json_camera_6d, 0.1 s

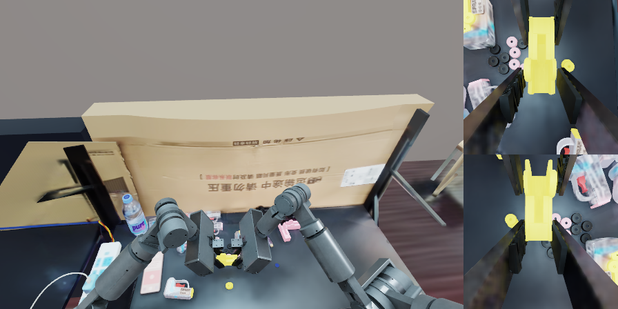R 13 349 737, -43 73 53, -6 -60 79, 23. L -39 349 734, 43 70 57, 6 61 -79, 33. Base. Camera 806, 1 -80 -61
{"right": {"position": [0.013, 0.349, 0.737], "rotation": [-0.902, -0.311, -0.301, -0.056, -0.605, 0.794], "gripper": 0.023}, "left": {"position": [-0.039, 0.349, 0.734], "rotation": [0.901, -0.373, -0.219, 0.057, 0.605, -0.794], "gripper": 0.033}, "base": [0.000, 0.000, 0.000]}

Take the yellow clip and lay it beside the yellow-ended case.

{"right": {"position": [0.013, 0.349, 0.737], "rotation": [-0.902, -0.311, -0.300, -0.056, -0.605, 0.795], "gripper": 0.019}, "left": {"position": [-0.039, 0.349, 0.733], "rotation": [0.901, -0.374, -0.218, 0.059, 0.605, -0.794], "gripper": 0.026}, "base": [0.000, 0.000, 0.000]}
